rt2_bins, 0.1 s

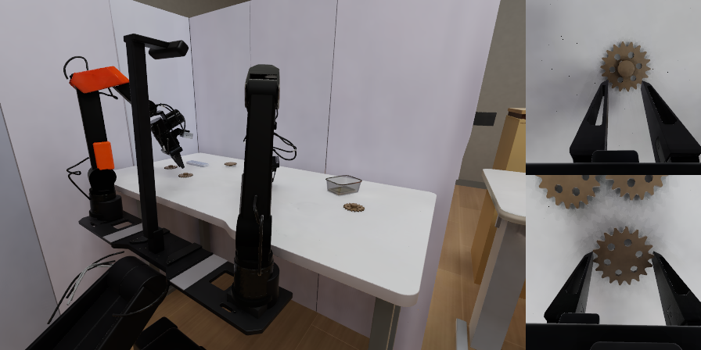R 343 -107 35, 28 21 -94, 60 -80 0, 60. L 271 258 48, 40 -11 -91, -26 -96 0, 31. Camera -358 -608 306, 78 56 -28, 58 -81 0

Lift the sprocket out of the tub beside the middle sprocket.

0 130 130 124 128 128 128 134 128 129 128 128 129 128 170
